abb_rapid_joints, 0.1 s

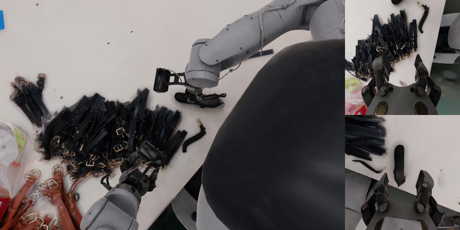R joints -27 -38 12 -125 -28 42 88, 285 -158 101, 5 3 -100, 50 -87 0, 78. L joints 83 -37 -69 -138 41 -41 -67, 251 118 162, 13 -53 -84, -99 -1 -15, 62. Camera 206 51 931, 9 -12 -99, -79 -61 0
T_ROB_R: MoveAbsJ [-26.6,-37.5,12.5,-125.0,-27.9,42.1,87.5], vmax, fine, tool0;
T_ROB_R: g_MoveTo 78.2;
T_ROB_L: MoveAbsJ [83.0,-37.2,-69.2,-138.1,41.1,-41.4,-66.9], vmax, fine, tool0;
T_ROB_L: g_MoveTo 62.5;

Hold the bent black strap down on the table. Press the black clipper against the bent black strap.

T_ROB_R: MoveAbsJ [-23.6,-41.6,6.9,-122.0,-26.7,43.4,87.4], vmax, fine, tool0;
T_ROB_R: g_MoveTo 78.4;
T_ROB_L: MoveAbsJ [67.2,-48.3,-48.5,-134.3,40.1,-39.8,-80.3], vmax, fine, tool0;
T_ROB_L: g_MoveTo 62.2;
